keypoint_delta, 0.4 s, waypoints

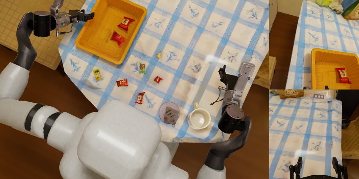R 373 1227 283, 26 60 76, 95 -1 -32, 71. L -198 1303 548, 51 72 47, 85 -34 -40, 44. Camera 1400, 0 98 17, 100 0 0

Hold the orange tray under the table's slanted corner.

L510541495497500500505497498
